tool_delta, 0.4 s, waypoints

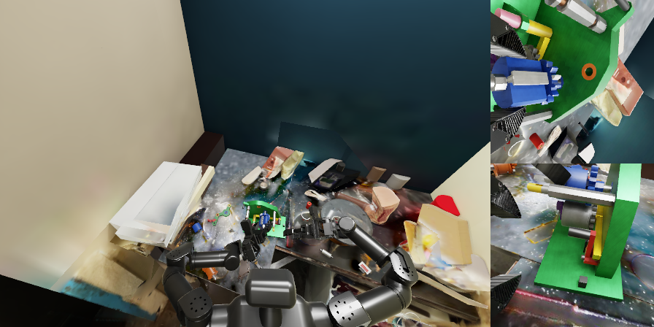R 245 1096 496, -69 71 16, 72 69 7, 69. L 107 1070 558, 39 43 81, 85 -51 -14, 60. Camera 1192, 0 71 70, 100 0 0

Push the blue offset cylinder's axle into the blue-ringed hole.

R500500500500501501501 L504500504500498501459
